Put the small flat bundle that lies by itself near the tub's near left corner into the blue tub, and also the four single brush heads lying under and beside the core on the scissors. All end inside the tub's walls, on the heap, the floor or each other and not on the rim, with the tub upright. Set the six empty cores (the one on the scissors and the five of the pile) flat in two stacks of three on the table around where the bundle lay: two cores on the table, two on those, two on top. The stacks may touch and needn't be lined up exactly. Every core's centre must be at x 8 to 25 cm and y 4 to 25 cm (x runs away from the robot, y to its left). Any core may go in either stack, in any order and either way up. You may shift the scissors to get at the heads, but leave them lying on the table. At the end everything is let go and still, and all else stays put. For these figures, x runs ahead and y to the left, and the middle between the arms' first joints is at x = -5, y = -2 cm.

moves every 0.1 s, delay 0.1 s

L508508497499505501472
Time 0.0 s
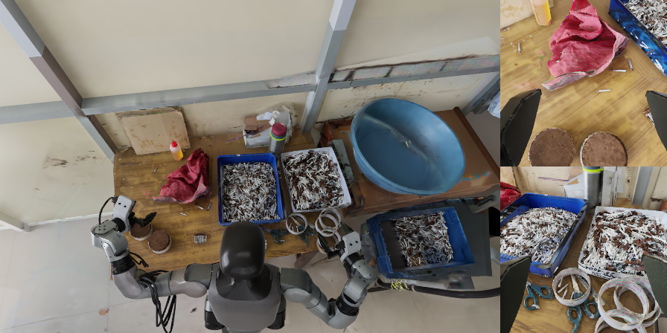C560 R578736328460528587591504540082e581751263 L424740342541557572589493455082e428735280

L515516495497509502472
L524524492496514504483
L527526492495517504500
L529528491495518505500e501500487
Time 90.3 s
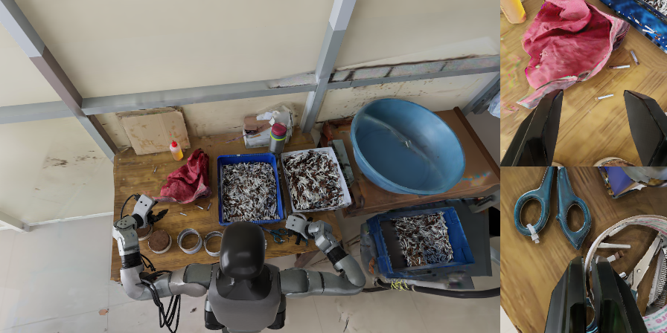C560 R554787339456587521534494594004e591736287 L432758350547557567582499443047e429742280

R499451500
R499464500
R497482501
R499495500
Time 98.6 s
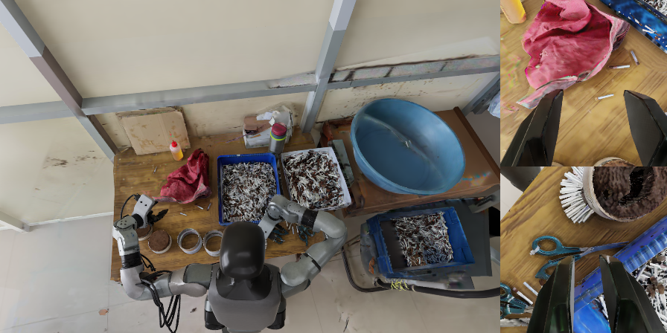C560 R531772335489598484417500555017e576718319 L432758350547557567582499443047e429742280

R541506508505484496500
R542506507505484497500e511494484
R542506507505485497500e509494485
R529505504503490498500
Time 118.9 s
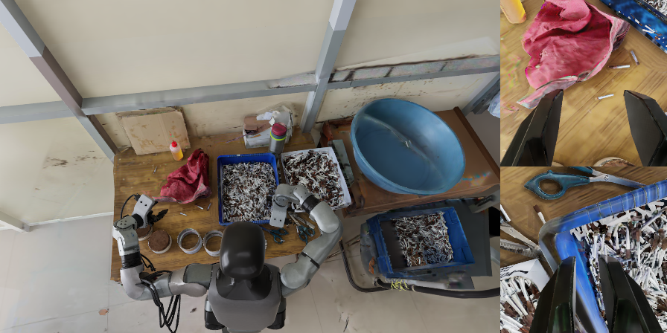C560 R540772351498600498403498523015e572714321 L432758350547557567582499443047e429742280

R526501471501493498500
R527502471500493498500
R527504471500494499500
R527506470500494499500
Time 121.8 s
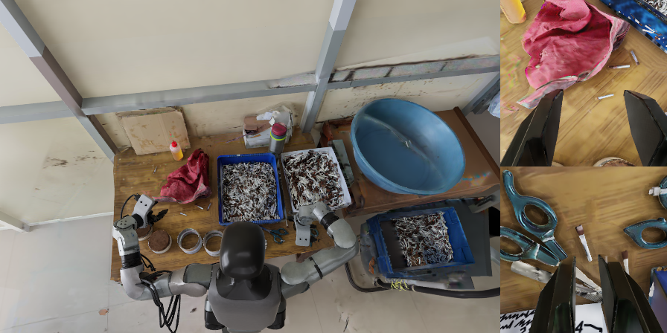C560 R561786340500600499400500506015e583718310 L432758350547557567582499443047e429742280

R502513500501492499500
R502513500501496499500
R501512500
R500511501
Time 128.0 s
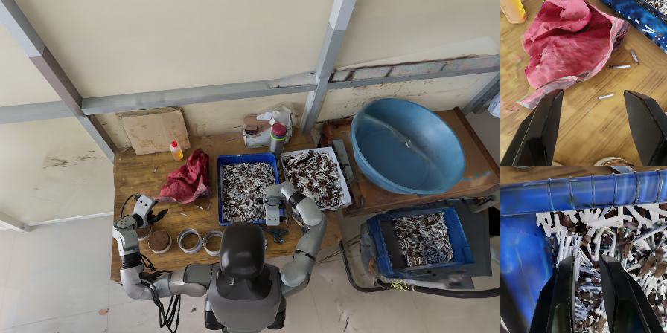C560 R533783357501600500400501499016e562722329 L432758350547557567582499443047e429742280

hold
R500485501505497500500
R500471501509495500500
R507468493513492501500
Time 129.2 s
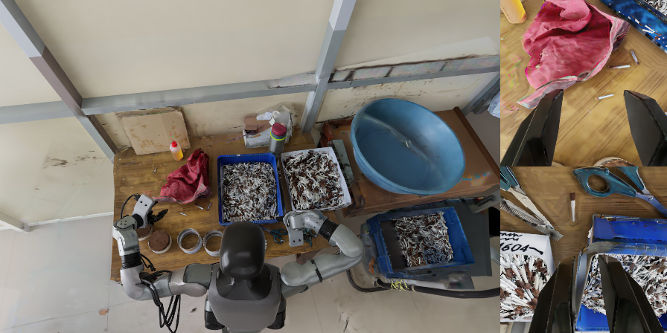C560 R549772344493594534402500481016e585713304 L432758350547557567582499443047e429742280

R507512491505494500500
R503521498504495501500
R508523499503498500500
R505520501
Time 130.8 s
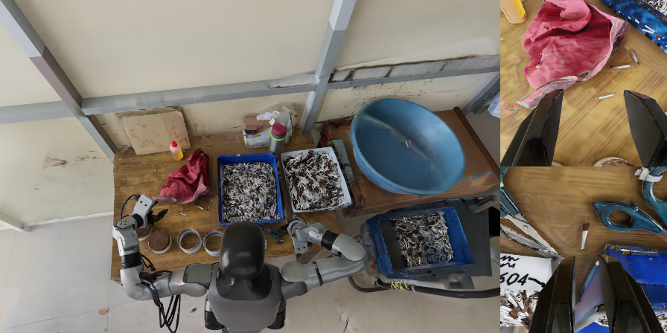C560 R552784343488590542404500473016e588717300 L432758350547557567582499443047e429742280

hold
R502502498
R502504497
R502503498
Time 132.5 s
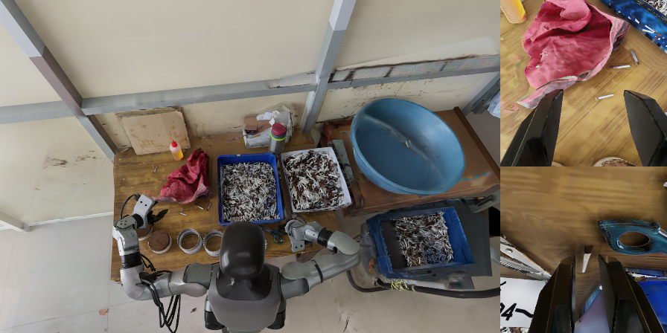C560 R551792347488590542404500473011e587724305 L432758350547557567582499443047e429742280

R502502499500500500495
R501502498
R501502498
R502502498
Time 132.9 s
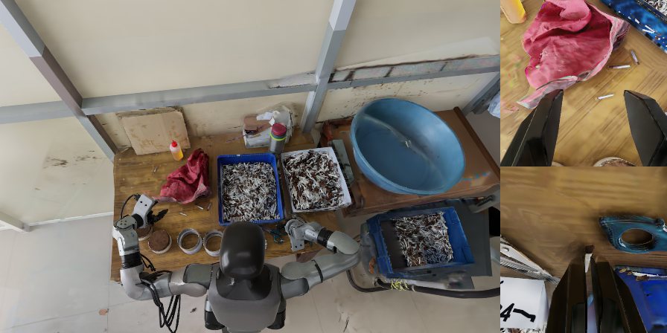C560 R550792348488590543404500473003e587724305 L432758350547557567582499443047e429742280

R504490492
R505477486
R503459479
R498448477
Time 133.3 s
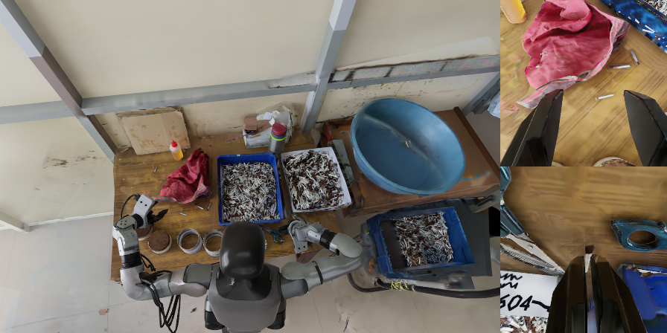C560 R554788345491590542403502474003e588721302 L432758350547557567582499443047e429742280

R496463483
R493484490
R493497497
R496497501
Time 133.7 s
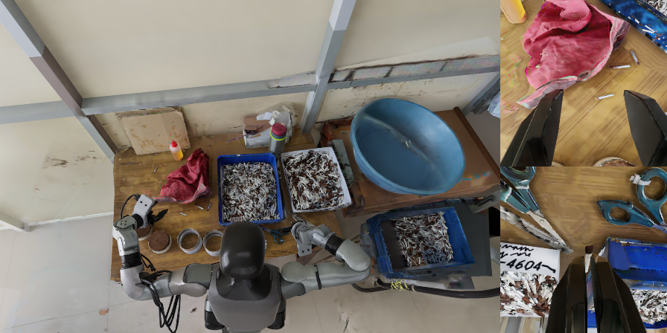C560 R554778340490590542404501473003e588713294 L432758350547557567582499443047e429742280

R497497501
R497497502
R498498501
R499498501
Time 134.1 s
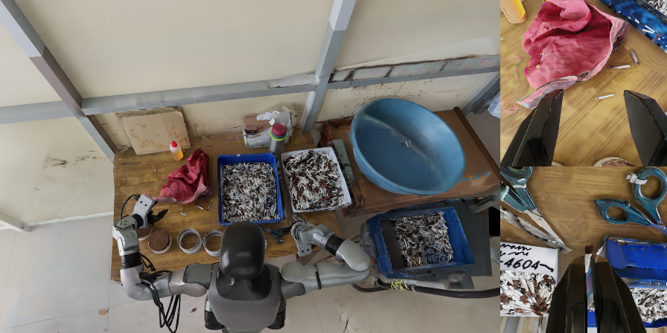C560 R554777340489590542404501473003e588713294 L432758350547557567582499443047e429742280

hold
hold
hold
hold
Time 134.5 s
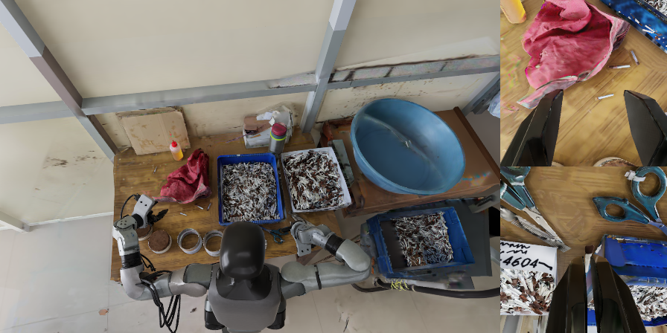C560 R553777340488590542404500473003e588713295 L432758350547557567582499443047e429742280

R496489504498503499498
R491478508495505499498
R481482514493507499498
R476492518491508499498
R472500522491508499498
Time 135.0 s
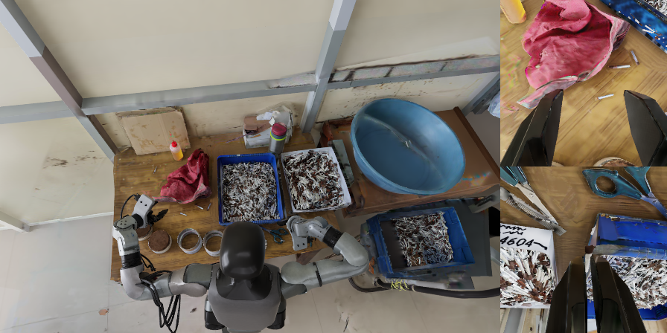C560 R548771344491592539403501477003e586714301 L432758350547557567582499443047e429742280

R475500526493510499498
R476502525493510498498
R476502526493510498498
R485502518495507499498
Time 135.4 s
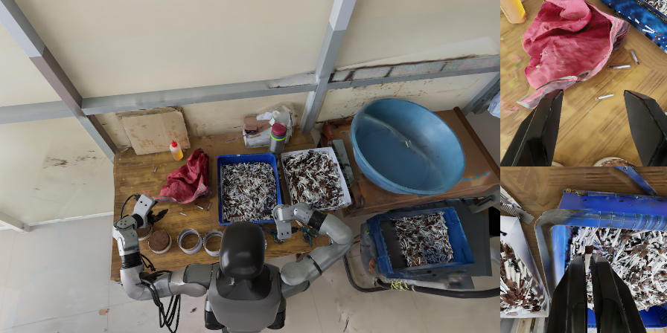C560 R537771352495595532401500484003e579718316 L432758350547557567582499443047e429742280

R489507515496507499498
R491511513496507499498
R486513514495506500498
R493512511497506500498
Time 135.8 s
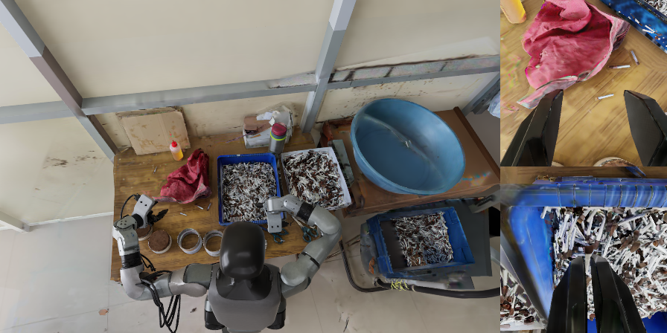C560 R531775356498597526400500491003e572721323 L432758350547557567582499443047e429742280

R497511506498504500498
R499510503499503500498
R499509503499502499498
R499508503
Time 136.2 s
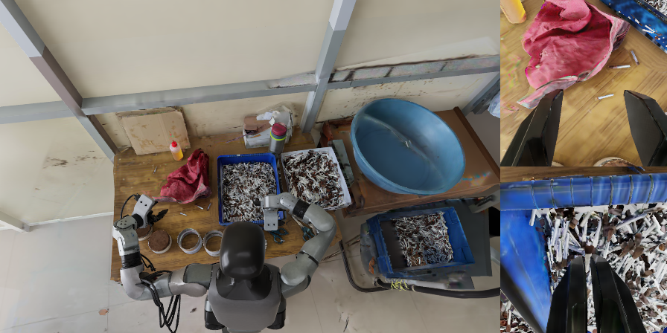C560 R530779358499598522400500496003e569723325 L432758350547557567582499443047e429742280

R499507503500501500498
R500506502500501500498
R499505502
R499505502500501499498
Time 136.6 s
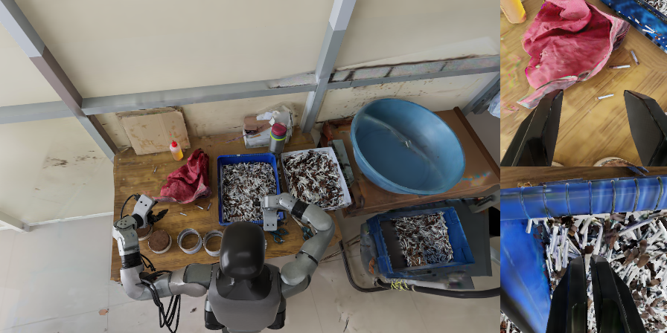C560 R530781358500598521400500498003e568724326 L432758350547557567582499443047e429742280

R499504502
R499502502
R499500502
R499499502
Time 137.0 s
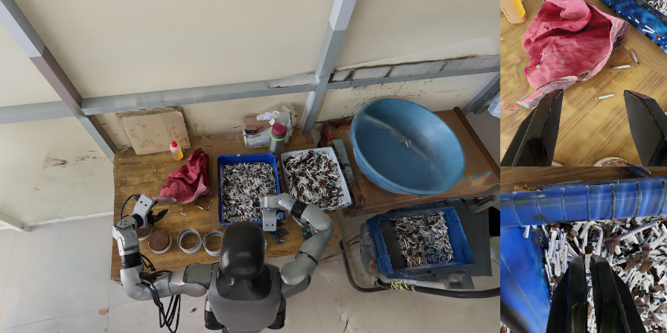C560 R530783358500598520400500499003e568725326 L432758350547557567582499443047e429742280

R499499502
hold
hold
hold
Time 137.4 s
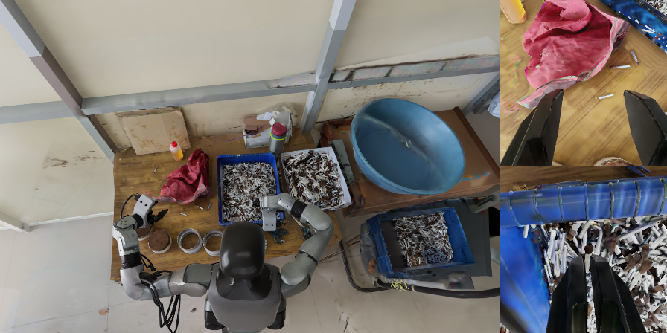C560 R530783358501598520400501499003e567725326 L432758350547557567582499443047e429742280

hold
hold
hold
hold
R500500500500500500522
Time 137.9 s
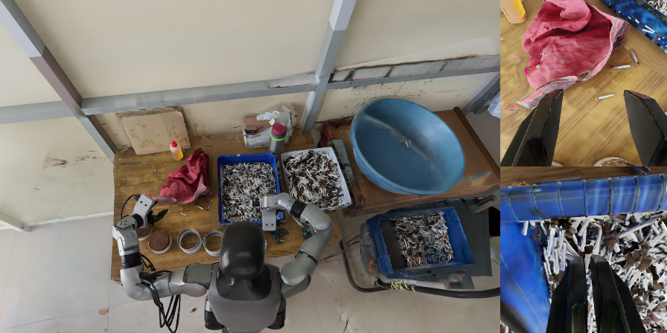C560 R530783358501598521400501499003e567725326 L432758350547557567582499443047e429742280

R500500500500500500522
R500500500500500500516
hold
hold
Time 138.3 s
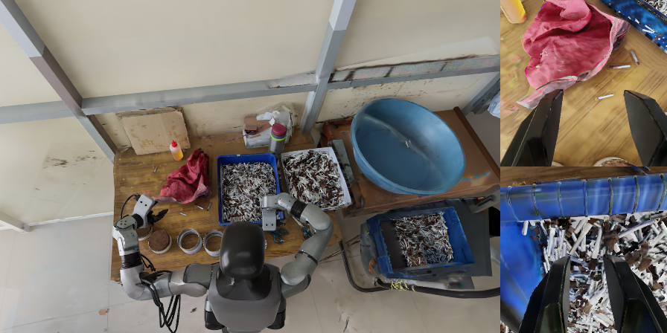C560 R530783358501598521400501499024e567725326 L432758350547557567582499443047e429742280

hold
hold
R501488500
R502475500
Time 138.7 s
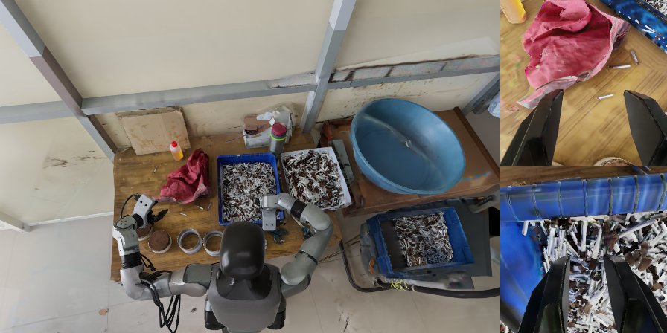C560 R530782359501598521400501499024e567724326 L432758350547557567582499443047e429742280

R503463499
R502458497
R502457497
R502459496
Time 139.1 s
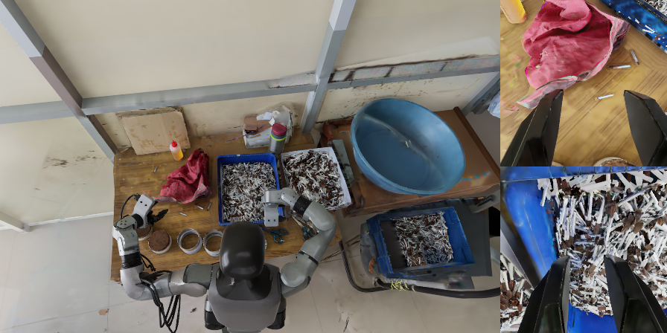C560 R531770359502597522400502499024e568718325 L432758350547557567582499443047e429742280

R501474497
R501488498
R500498499
R500498500
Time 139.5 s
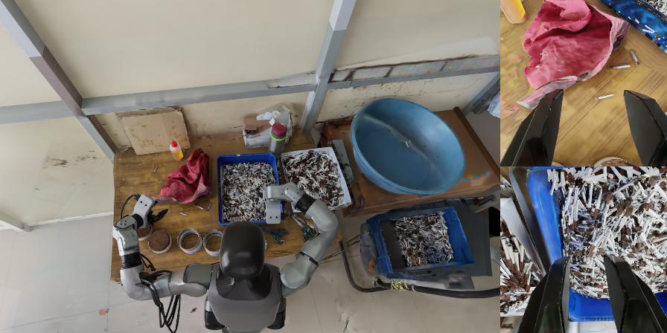C560 R532762359502598521400502498024e568714324 L432758350547557567582499443047e429742280

hold
hold
hold
hold
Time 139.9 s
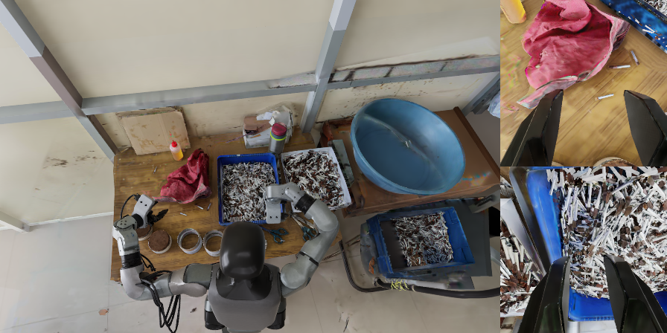C560 R532762358501598521400501498024e568714324 L432758350547557567582499443047e429742280

hold
hold
hold
hold
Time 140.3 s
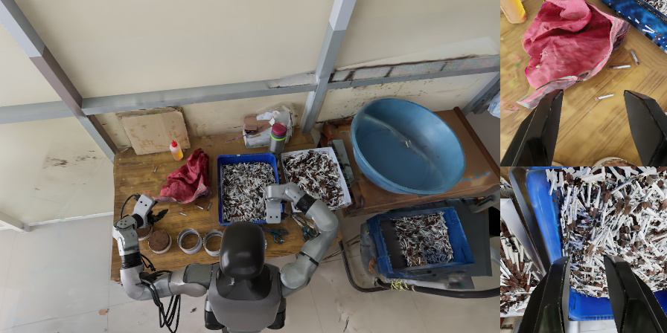C560 R532761359501598521400501499024e568714324 L432758350547557567582499443047e429742280

hold
hold
hold
hold
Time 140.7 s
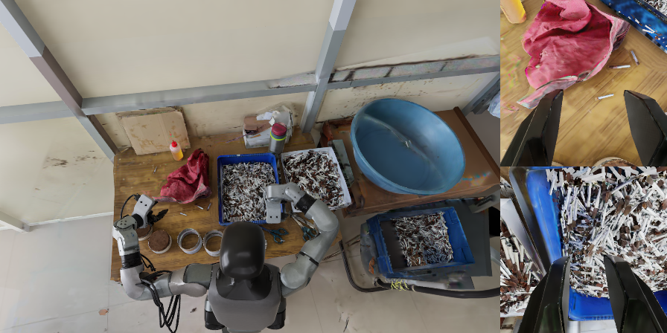C560 R532761359501598521400501499024e568714324 L432758350547557567582499443047e429742280

hold
hold
hold
hold
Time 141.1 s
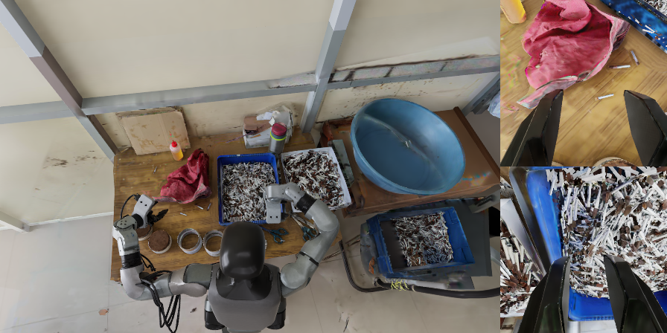C560 R532761358501598521400501499024e569714324 L432758350547557567582499443047e429742280

done
